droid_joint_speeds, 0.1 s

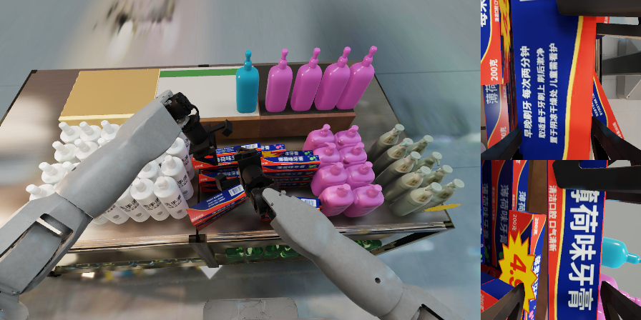R joints -9 -20 46 104 75 -30 35, 555 40 295, 85 25 -47, 44 17 88, 65. L joints 37 37 -49 -84 -10 35 84, 568 132 286, -19 -41 -89, -97 -4 22, 51. Torso joints -39. Base. Head 0 58. Camera 161 61 934, 52 -2 -85, -2 -100 1

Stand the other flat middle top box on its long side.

[-0.02, 0.00, -0.04, 0.03, 0.00, 0.01, 0.00, 0.74, 0.06, 0.04, -0.15, -0.01, 0.16, 0.05, -0.16, 0.70, 0.000, 0.000, 0.000, 0.00, 0.00, 0.00]
